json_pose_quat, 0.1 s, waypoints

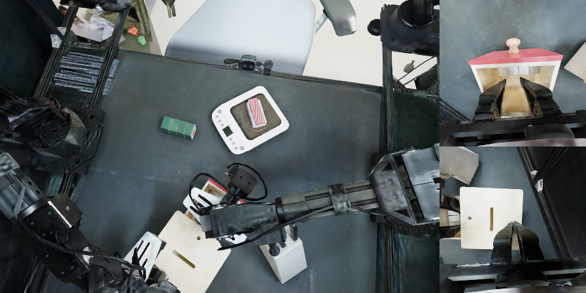R 292 -105 121, 17 46 -87, 93 -36 0, 0. L 145 -30 53, -10 -9 -99, 44 89 -12, 30. Camera 178 -6 745, -29 -4 -96, -16 99 0
{"right": {"position": [0.292, -0.105, 0.121], "rotation": [0.145, -0.799, -0.546, -0.208], "gripper": 0.000}, "left": {"position": [0.145, -0.030, 0.053], "rotation": [0.039, -0.227, -0.972, 0.054], "gripper": 0.030}}

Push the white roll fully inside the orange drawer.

{"right": {"position": [0.291, -0.109, 0.113], "rotation": [0.139, -0.802, -0.549, -0.192]}, "left": {"position": [0.142, -0.029, 0.103], "rotation": [0.036, -0.226, -0.972, 0.056]}}
